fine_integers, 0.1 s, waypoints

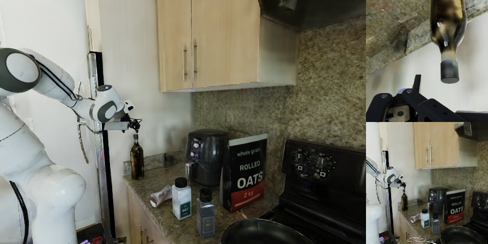R 404 369 332, 50 45 -74, -67 74 0, 86. Camera 25 -647 530, 61 78 -14, 79 -62 -2
40391,36866,33217,-8709,22760,3363,8620

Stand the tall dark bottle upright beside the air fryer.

43551,39865,27999,-8825,22758,3400,6587
